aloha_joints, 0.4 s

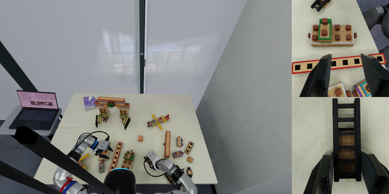R joints -30 -64 27 -25 68 64 -1, 249 -143 17, 36 32 -88, 66 -75 -1, 31. L joints -89 74 -82 16 -53 -5 -85, 267 115 147, -21 -68 -70, -95 30 0, 40. Camera -62 -68 1000, 68 -4 -73, -3 -100 2
[-1.557, 1.292, -1.439, 0.283, -0.921, -0.092, -1.475, 0.49, -0.522, -1.114, 0.473, -0.431, 1.185, 1.118, -0.023, 0.38]

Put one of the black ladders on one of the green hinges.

[-1.557, 1.292, -1.439, 0.283, -0.921, -0.092, -1.475, 0.49, -0.653, -1.150, 0.374, -0.462, 1.384, 1.263, -0.053, 0.00]
